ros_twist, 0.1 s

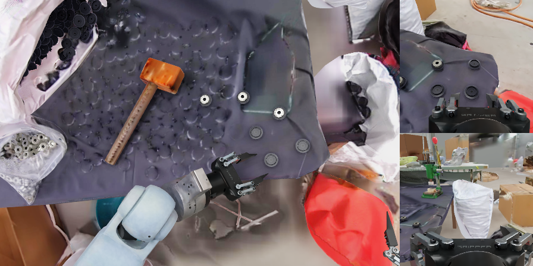R 424 -197 127, 96 16 -23, 16 -99 -3, 103. L 500 93 31, 34 -57 -75, -86 -51 0, 48. Camera 448 -3 859, 14 27 -95, 3 -96 -27

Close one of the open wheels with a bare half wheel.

right_twist: {linear: {x: 0.000, y: 0.000, z: 0.000}, angular: {x: 0.00, y: 0.00, z: 0.00}}
right_gripper: {position: 0.103}
left_twist: {linear: {x: 0.010, y: -0.017, z: -0.022}, angular: {x: 0.03, y: 0.07, z: -0.21}}
left_gripper: {position: 0.047}
